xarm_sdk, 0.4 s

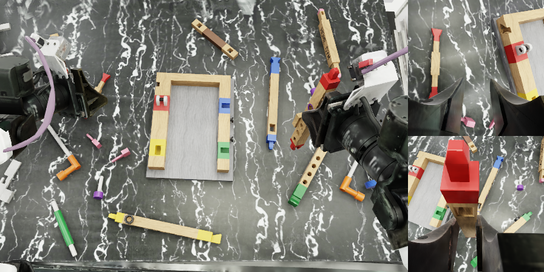R 317 -216 244, 81 35 -46, 33 -93 -13, 20. L 398 210 94, 67 -49 -56, -28 -86 42, 30. Camera 61 -27 803, 34 0 -94, 4 -100 2
right.set_servo_cartesian([317.2, -215.5, 243.8, -164.4, -61.4, 5.8])
right.set_gripper_position(189)
left.set_servo_cartesian([397.9, 210.5, 93.6, 142.7, -45.8, 10.9])
left.set_gripper_position(286)

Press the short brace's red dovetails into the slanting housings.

right.set_servo_cartesian([309.4, -237.0, 232.2, -169.8, -55.1, 6.5])
right.set_gripper_position(68)
left.set_servo_cartesian([414.5, 232.0, 70.3, 160.8, -55.4, -3.5])
